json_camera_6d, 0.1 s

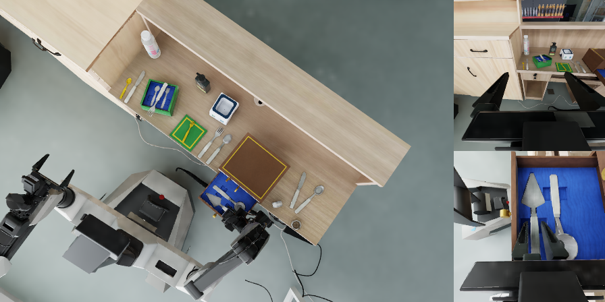R 0 257 1452, -56 -43 71, 65 -76 5, 24. L -608 49 1215, 51 -84 19, 86 51 -5, 105. Camera 1499, 0 -12 -99
{"right": {"position": [0.000, 0.257, 1.452], "rotation": [-0.515, -0.489, -0.704, 0.651, -0.758, 0.051], "gripper": 0.024}, "left": {"position": [-0.608, 0.049, 1.215], "rotation": [0.056, -0.193, -0.980, 0.856, 0.514, -0.052], "gripper": 0.105}}

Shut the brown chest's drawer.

{"right": {"position": [0.000, 0.258, 1.453], "rotation": [-0.514, -0.490, -0.704, 0.651, -0.758, 0.052], "gripper": 0.030}, "left": {"position": [-0.608, 0.049, 1.215], "rotation": [0.056, -0.193, -0.980, 0.856, 0.514, -0.052], "gripper": 0.105}}
